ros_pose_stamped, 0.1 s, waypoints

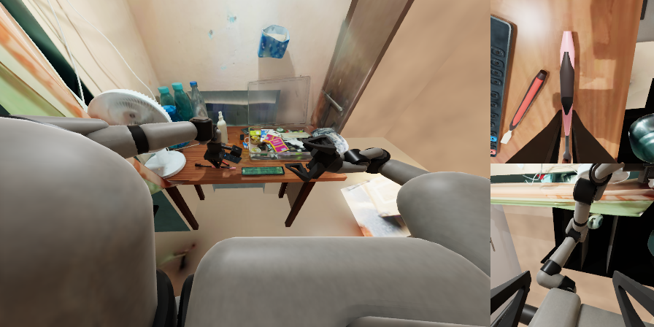R 362 -86 205, -4 95 30, -1 30 -95, 89. L 504 185 23, -1 1 -100, -99 11 1, 10. Base. Camera 64 62 461, 72 0 -70, 0 -100 0
right_pose: {position: {x: 0.3617, y: -0.0858, z: 0.2045}, orientation: {x: -0.591, y: -0.014, z: 0.017, w: 0.806}}
right_gripper: {position: 0.0892}
left_pose: {position: {x: 0.5043, y: 0.1852, z: 0.0227}, orientation: {x: -0.666, y: 0.746, z: 0.006, w: 0.001}}
left_gripper: {position: 0.0104}
base: {forward: 0.0000, left: 0.0000, turn_left: 0.000}

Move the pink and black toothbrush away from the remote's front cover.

right_pose: {position: {x: 0.3608, y: -0.0866, z: 0.2037}, orientation: {x: -0.593, y: -0.011, z: 0.016, w: 0.805}}
left_pose: {position: {x: 0.5038, y: 0.1845, z: 0.0195}, orientation: {x: -0.667, y: 0.745, z: 0.006, w: 0.003}}
left_gripper: {position: 0.0238}
base: {forward: -0.0001, left: 0.0001, turn_left: 0.000}
